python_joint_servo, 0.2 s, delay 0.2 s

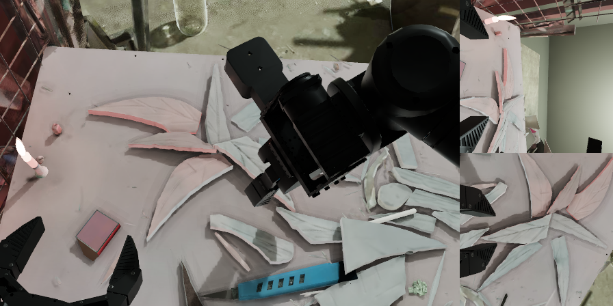R joints -67 -19 68 -78 -132 70 -70, 452 3 70, 14 11 -98, 59 -80 -1, 43. L joints 48 12 10 -143 14 16 -4, 369 233 112, 94 -14 -30, -14 -99 2, 108. Camera 156 46 777, 43 3 -90, 7 -100 0
right.servo_j([-1.167, -0.325, 1.184, -1.357, -2.309, 1.228, -1.230])
right.gripper.move(0.043)
left.servo_j([0.842, 0.216, 0.168, -2.490, 0.244, 0.285, -0.067])
left.gripper.move(0.108)

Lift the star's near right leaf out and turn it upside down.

right.servo_j([-1.209, -0.298, 1.227, -1.304, -2.303, 1.239, -1.189])
right.gripper.move(0.042)
